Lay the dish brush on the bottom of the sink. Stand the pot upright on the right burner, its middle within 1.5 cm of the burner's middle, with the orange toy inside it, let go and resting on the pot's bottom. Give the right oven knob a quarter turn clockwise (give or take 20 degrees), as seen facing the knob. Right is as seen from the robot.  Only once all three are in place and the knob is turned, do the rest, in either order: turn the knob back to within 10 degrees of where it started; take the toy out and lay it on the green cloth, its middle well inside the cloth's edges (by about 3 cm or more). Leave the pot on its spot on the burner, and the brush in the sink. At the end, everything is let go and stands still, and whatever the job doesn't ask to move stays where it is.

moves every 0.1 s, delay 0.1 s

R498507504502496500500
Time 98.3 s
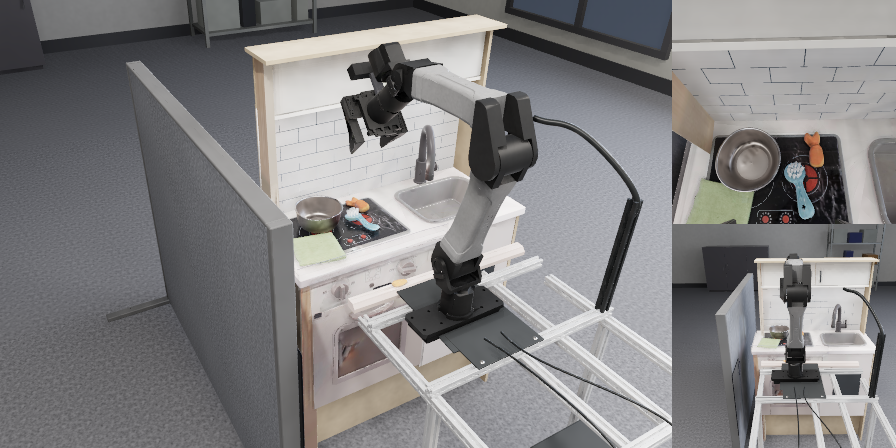C532 R524646554462569562587502550075

R496515509503491501500
R499530509502489500488
R504545506498489497488
R507550503496490496494
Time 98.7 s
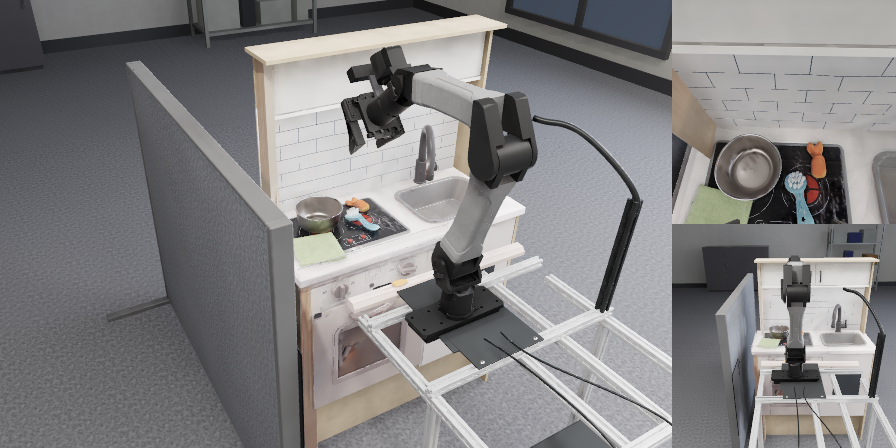C532 R524649556458567562584502555062

R505550505497488496496
R504552508498487496495
R503553508498487496500
R504554506497488496496
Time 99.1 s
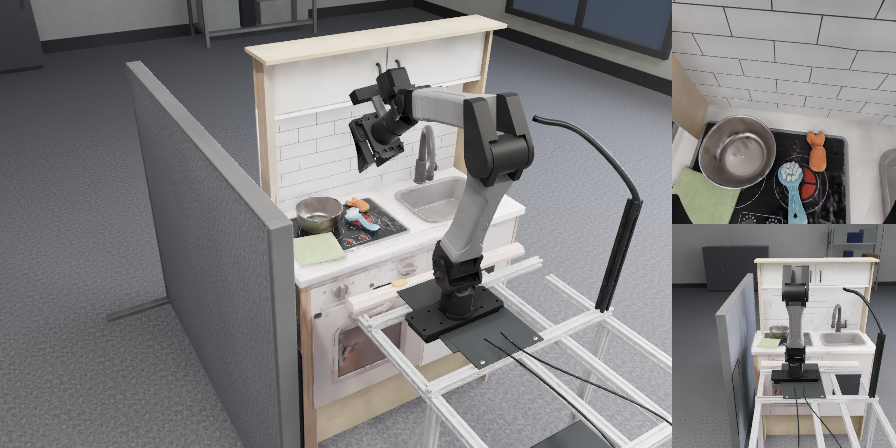C532 R526662558455569557579500562049

R504550504497489497500
R504546503497490497500
R504540502497492497505
R505535499496494497500
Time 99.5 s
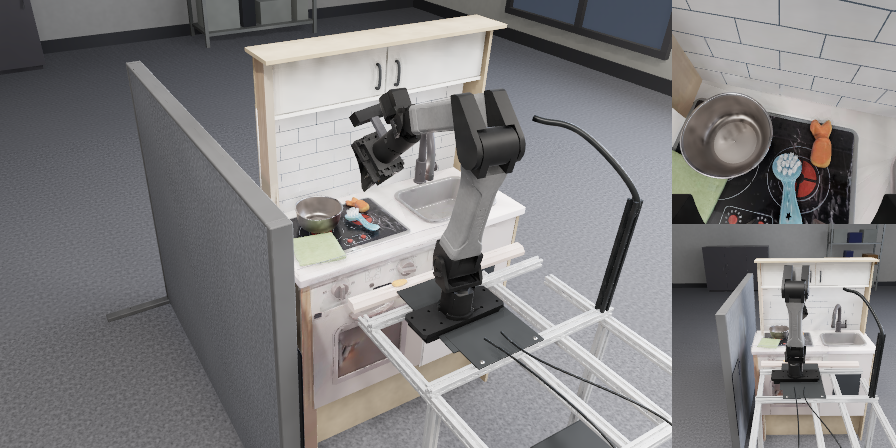C532 R528674560453572551573499568041

R506531496495496497500
R507529494494497497500
R507529492494498497500
R507529491493498498500
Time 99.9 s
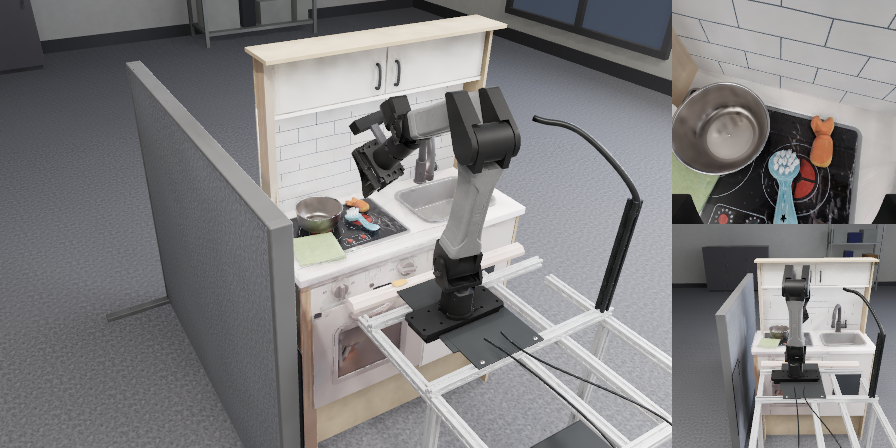C532 R528678561453573550571497571042

R507528490493499498500
R507528490492499498500
R507527490493499497500
R506525490493499497500
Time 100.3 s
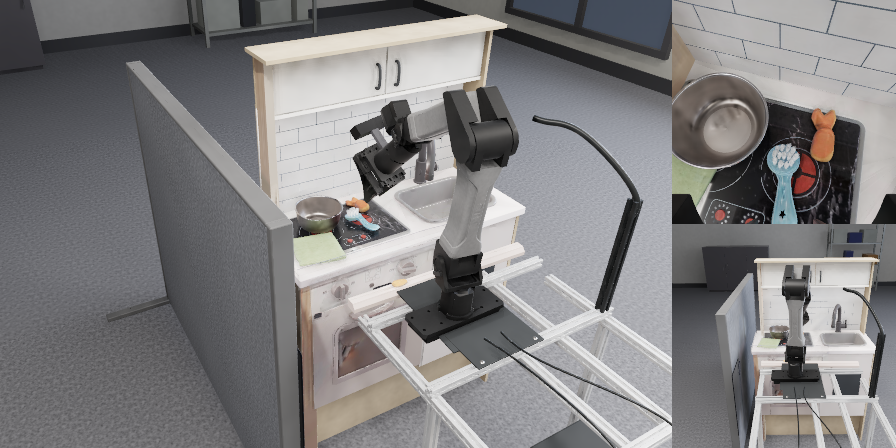C532 R529681560453574548570498571042

R506523490494499498500
R505521491494499498500
R505520491494499498500
R505519491494499498500
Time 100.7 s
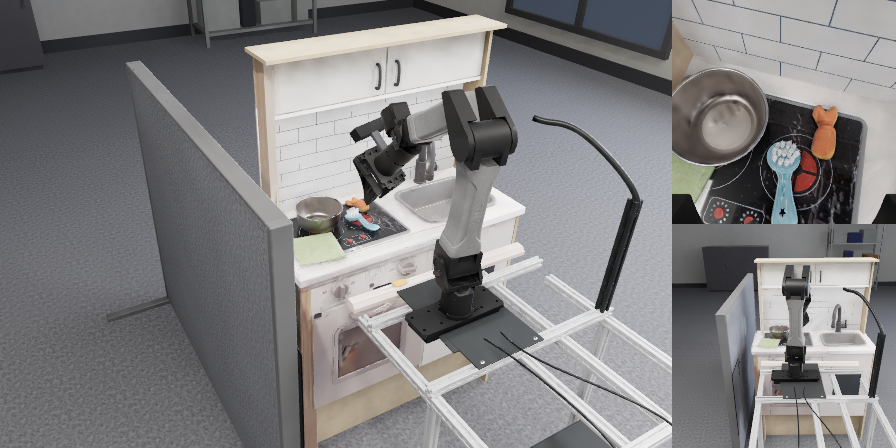C532 R530683560454575547570498571042

R505519491494499499500
R504516491495500499500
R503511494497500499500
R500503498
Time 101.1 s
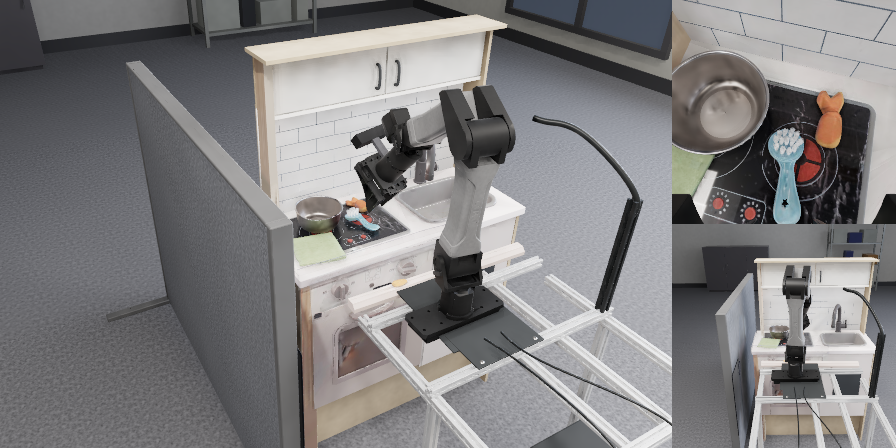C532 R531687558455578544570501572042

hold
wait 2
R494503510502500501500
R490508520505500502500
R487515523505501502500
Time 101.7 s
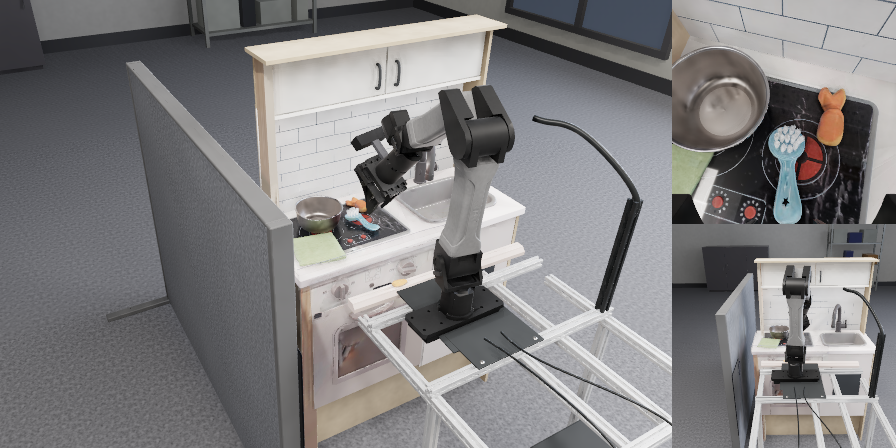C532 R531689559455578543570501572042

R487516523505501501500
R488513519504501501500
R489511515503501501500
R490509512503502501500
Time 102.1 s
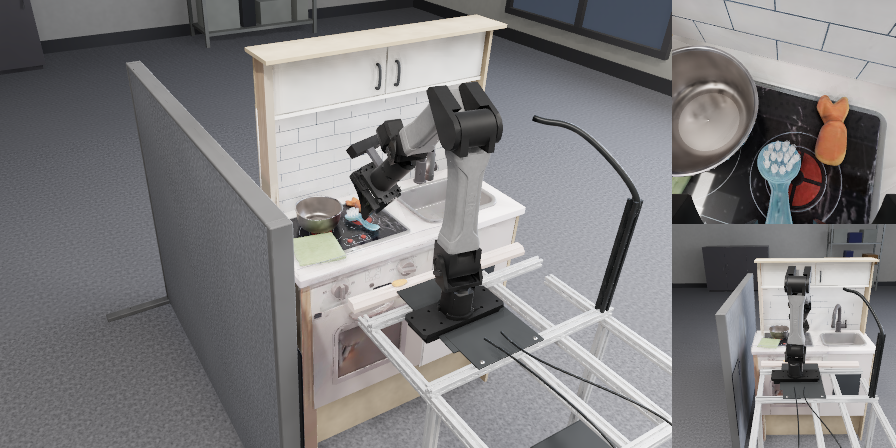C532 R528696564454577544569500572042

R491507511502502501500
R492505509
R495503506
R495502504501502500500
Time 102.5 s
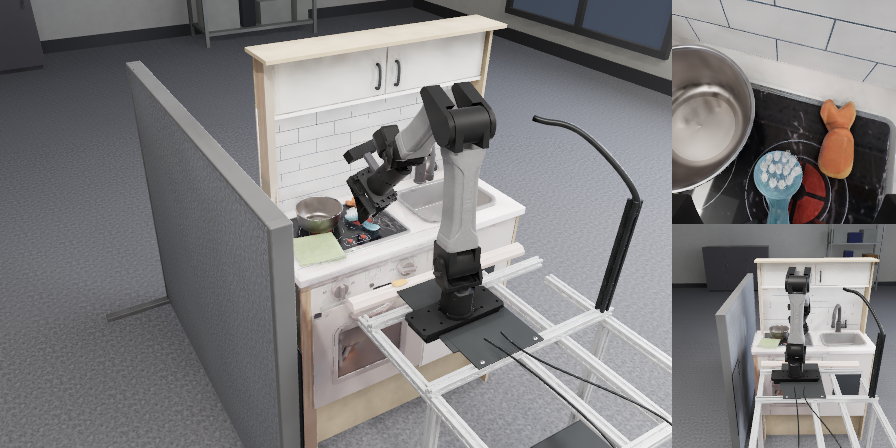C532 R526699566453577544569500573042

R495502502500501499500
R496505499498501499500
R497507498497501499500
R497504499
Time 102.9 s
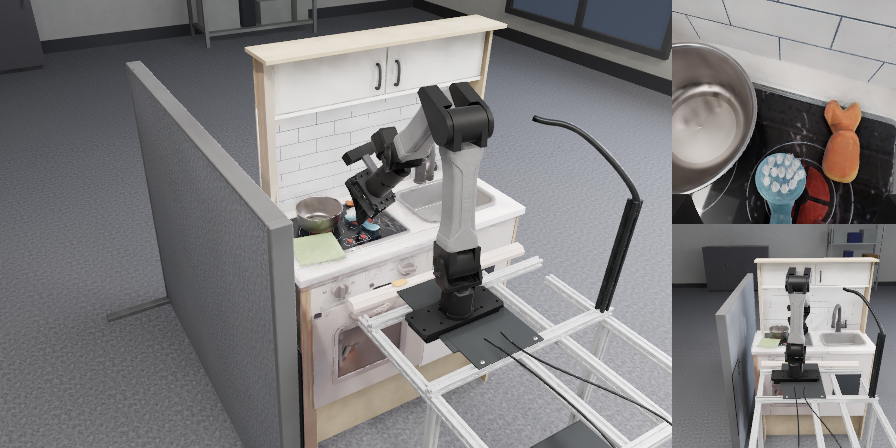C532 R526701566453577543568501573042

R497501500
R497499500
R497498501
R497498501
R498498501
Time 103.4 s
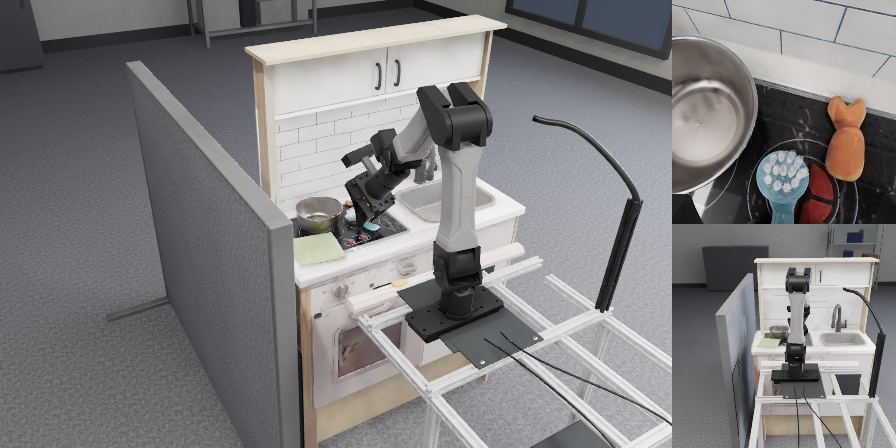C532 R525702565453578542568501573042

R499498502
R500498503
R501498503
R500498502
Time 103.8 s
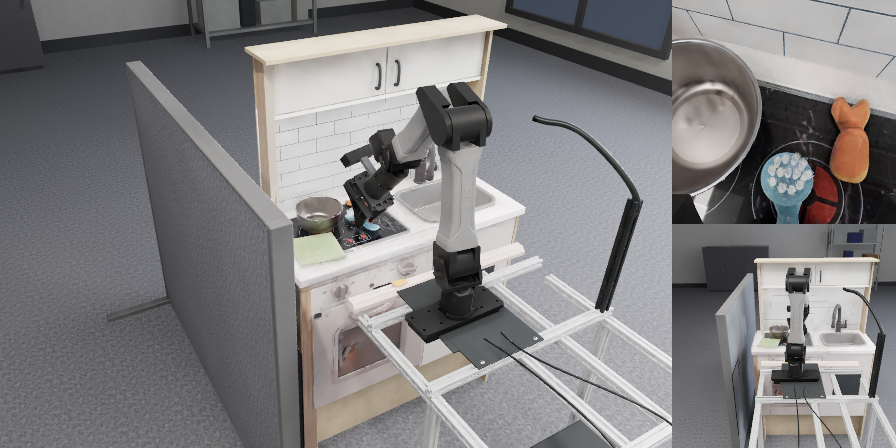C532 R525702565453577542569502573042

hold
hold
hold
R501501498
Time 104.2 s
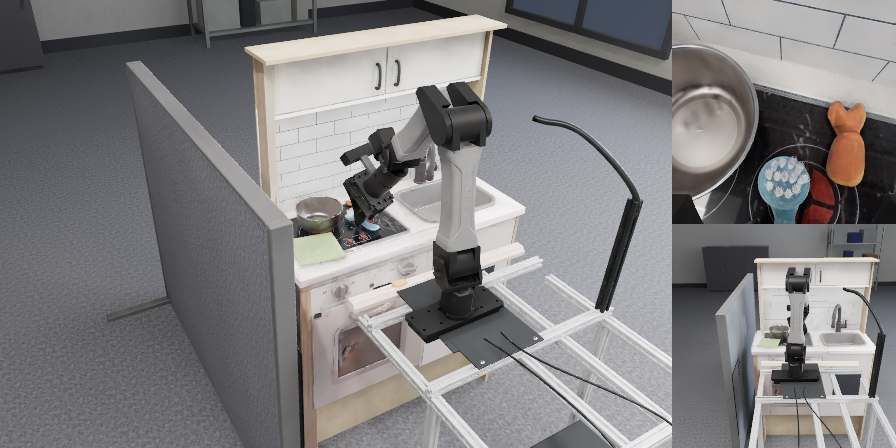C532 R524701566453577543569501572042

hold
R500501497499499500466
R499501496499498500466
R502496493499498500476
R506490490498498499492
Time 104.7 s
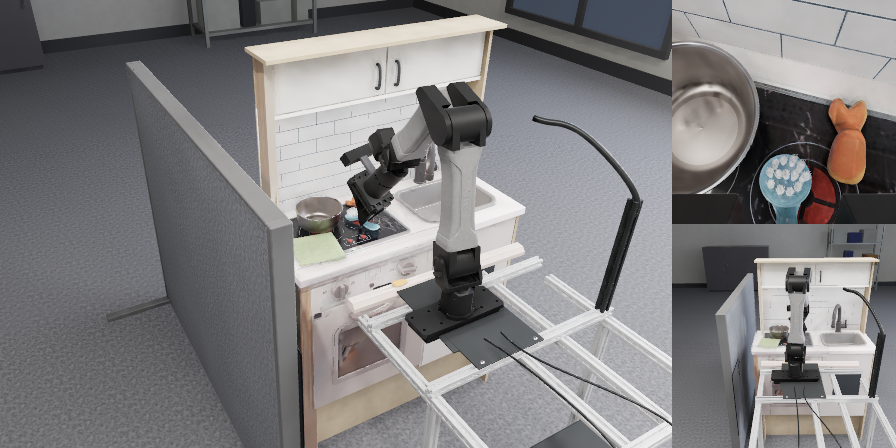C532 R525701565454578543569502572017

R510481486498498499492
R514472483499498500492
R513467489502499501490
R513466495505500501490
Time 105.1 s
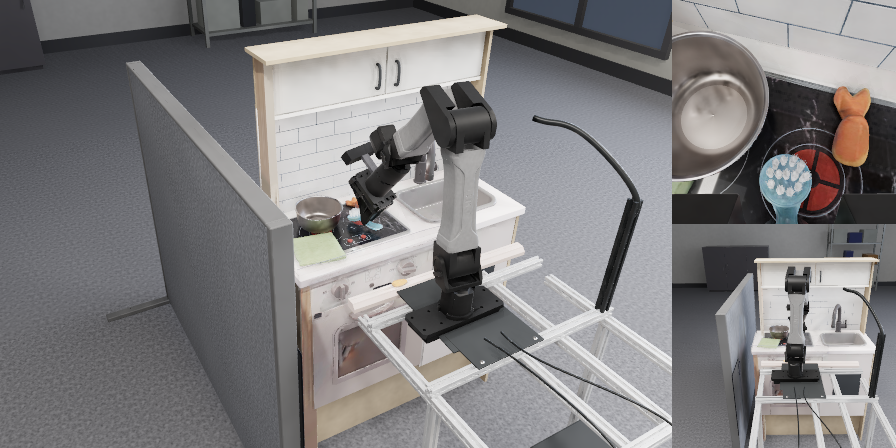C532 R526698561455580540569503572017

R509478497503500501490
R506486498
R504491500
R504491501503499501490
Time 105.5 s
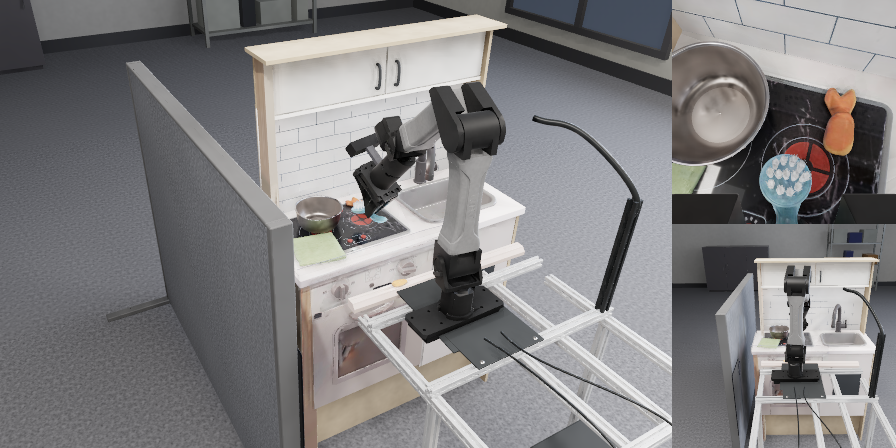C532 R528693560455579541570502572017

R503490503504499501490
R503490504504499502490
R502491503503499502490
R500494502
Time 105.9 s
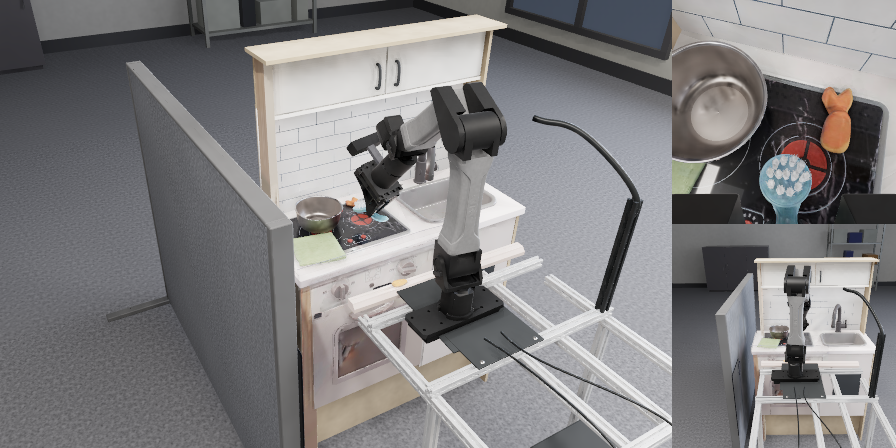C532 R529692560455579542570501572017

R498497500
R497499499
hold
hold
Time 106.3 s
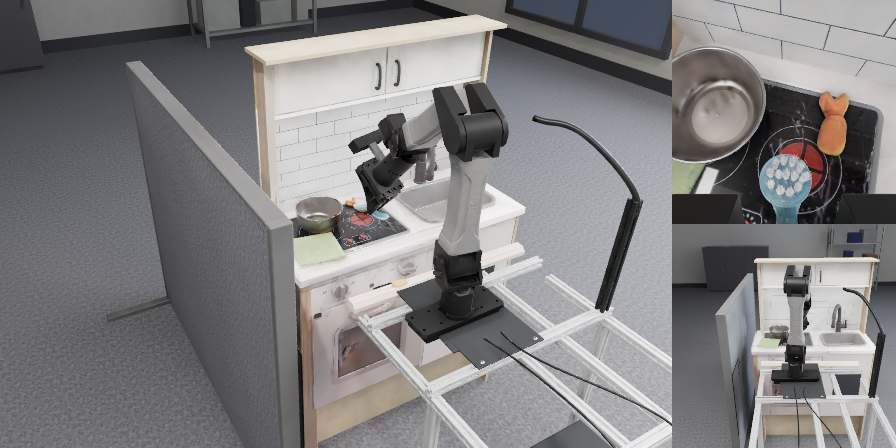C532 R529691561454578542569501572017

hold
hold
hold
R510500502500498500490
R521500503500495500490
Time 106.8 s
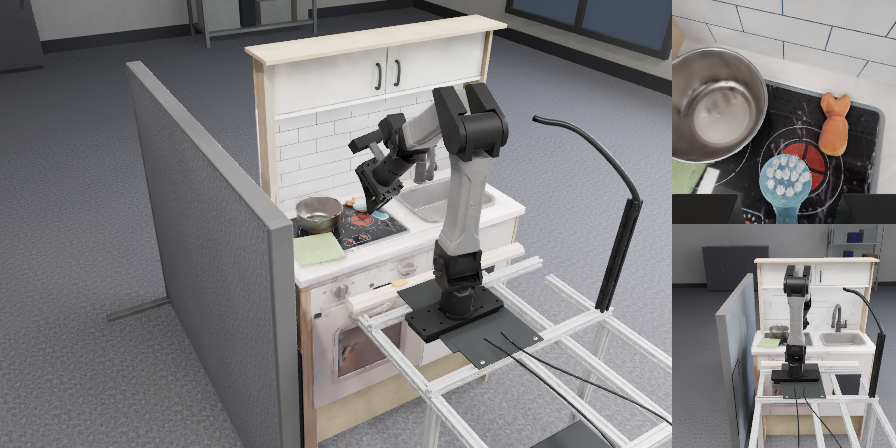C532 R529691561453578542569502573017

R534501508500497500490
R540500511
R539500513500499499490
R526501510
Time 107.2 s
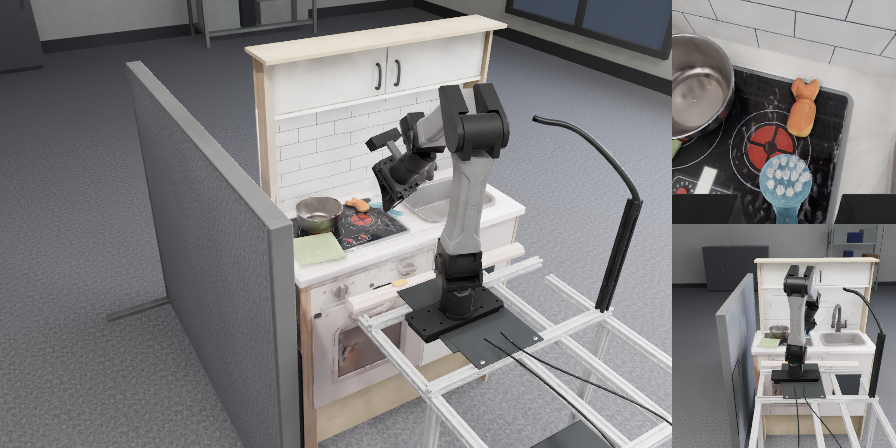C532 R541690564453577543569501572017

R526505508499497500490
R530510506497496500490
R539512507495497500490
R530512505496497500490
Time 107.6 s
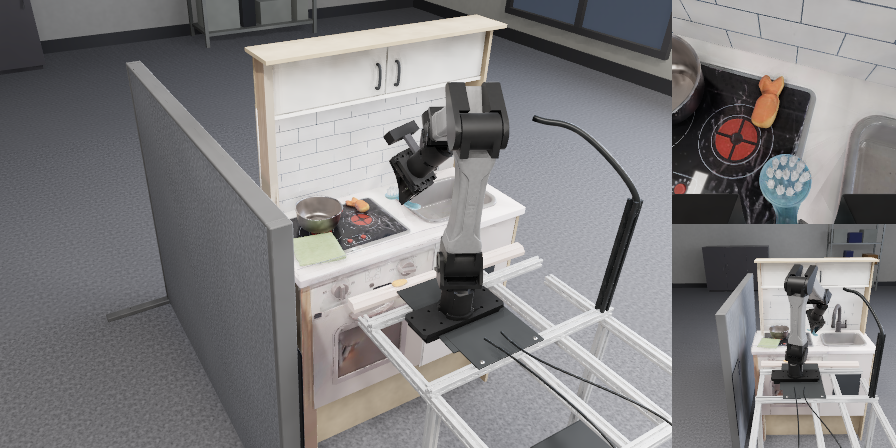C532 R551688568453576546569499572017

R526512507496496500490
R526513508496496500490
R532513514495497501490
R527513509496498500490
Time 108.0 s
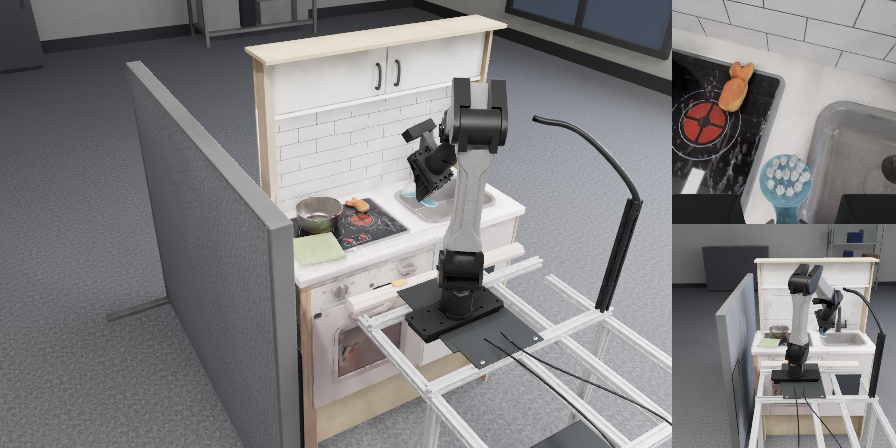C532 R561688573453576545569499573017

R525514512496498500490
R522516515495497501490
R527517522495498501490
R524517516496499501490
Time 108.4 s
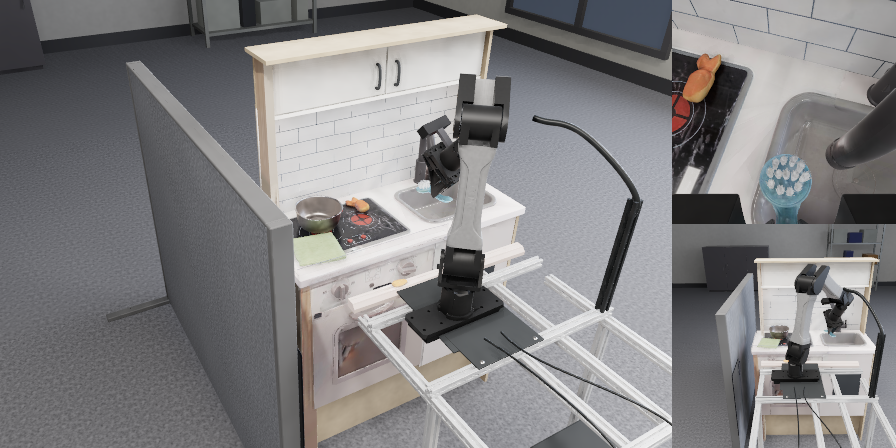C532 R571689580453576545569499573017

R523517515495499501490
R526517523497498501490
R529517531498498501490
R532517539
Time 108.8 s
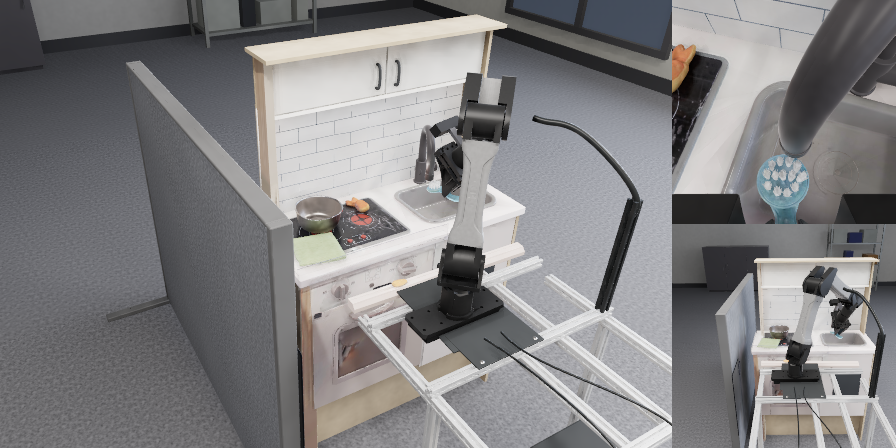C532 R579691585452577542568503573017

R529518532
R525522528497499501490
R515523514495499502490
R512532512496500501490
